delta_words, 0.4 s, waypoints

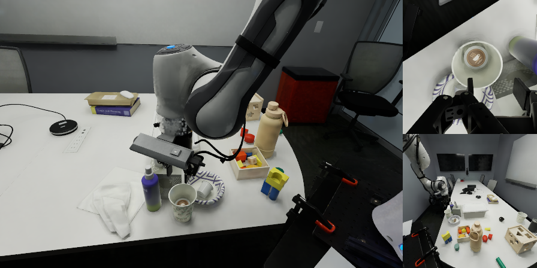R -49 423 393, -1 100 2, -92 -2 40, 53. Camera 605, 2 57 82, 100 -4 0

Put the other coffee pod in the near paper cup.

R right 13 up 19 near 7 tipnear 1 ccw 1 close 1
